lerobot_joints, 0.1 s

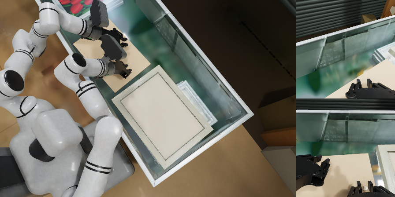R joints 122 114 -119 -50 -123 -94 262, 365 157 43, 50 4 -87, 8 -100 0, 21. L joints -24 -86 65 115 119 100 -181, 421 266 43, 60 -25 -76, -38 -92 0, 21. Camera 254 -167 919, 12 19 -97, 83 -55 0
{"right_j1.pos": 121.8, "right_j2.pos": 113.8, "right_j3.pos": -119.4, "right_j4.pos": -49.8, "right_j5.pos": -122.6, "right_j6.pos": -94.0, "right_j7.pos": 262.4, "right_grip.pos": 34, "left_j1.pos": -24.1, "left_j2.pos": -85.9, "left_j3.pos": 65.3, "left_j4.pos": 114.7, "left_j5.pos": 119.3, "left_j6.pos": 99.9, "left_j7.pos": -181.4, "left_grip.pos": 34}

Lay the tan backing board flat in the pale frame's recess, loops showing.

{"right_j1.pos": 120.3, "right_j2.pos": 114.8, "right_j3.pos": -120.5, "right_j4.pos": -51.5, "right_j5.pos": -123.7, "right_j6.pos": -93.3, "right_j7.pos": 264.0, "right_grip.pos": 40, "left_j1.pos": -23.1, "left_j2.pos": -87.2, "left_j3.pos": 66.7, "left_j4.pos": 114.7, "left_j5.pos": 121.0, "left_j6.pos": 98.8, "left_j7.pos": -180.7, "left_grip.pos": 40}
